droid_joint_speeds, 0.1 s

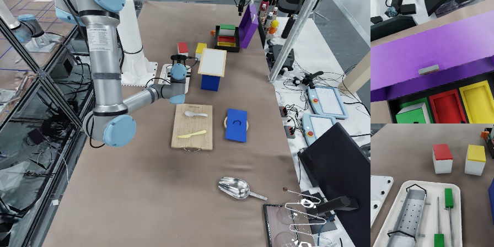R joints 34 -84 104 -20 127 -4, 323 -197 176, -7 70 -71, 100 9 -1, 45. L joints -72 -128 -71 -95 -128 -11, 758 494 247, 12 3 -99, -32 -94 -7, 54. Camera 419 -1121 994, -3 57 -82, 100 7 1

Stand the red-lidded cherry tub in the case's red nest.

[0.00, 0.00, 0.00, 0.00, 0.00, 0.00, 0.49, 0.52, 0.27, -0.55, 0.09, 0.23, 0.23, 0.38]
